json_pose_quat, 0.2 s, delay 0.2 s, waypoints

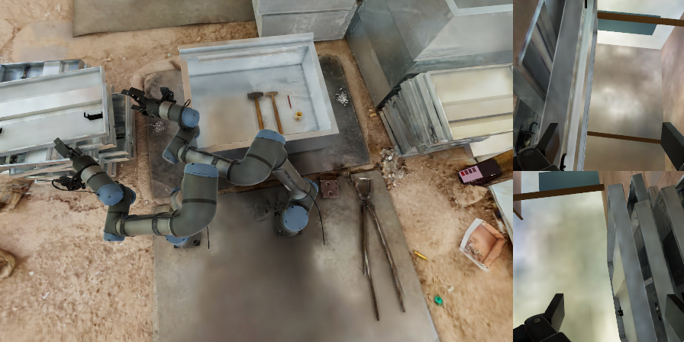R 555 421 455, 42 91 -6, -13 -1 -99, 88. L 357 637 468, 76 65 -6, -2 12 99, 88. Camera -110 -13 1374, 30 -9 -95, -11 -99 5
{"right": {"position": [0.555, 0.421, 0.455], "rotation": [0.676, -0.701, 0.198, -0.106], "gripper": 0.088}, "left": {"position": [0.357, 0.637, 0.468], "rotation": [0.317, 0.270, 0.678, 0.606], "gripper": 0.088}}

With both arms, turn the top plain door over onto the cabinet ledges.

{"right": {"position": [0.540, 0.496, 0.461], "rotation": [0.690, -0.710, 0.092, -0.104], "gripper": 0.087}, "left": {"position": [0.357, 0.637, 0.467], "rotation": [0.319, 0.268, 0.678, 0.606]}}
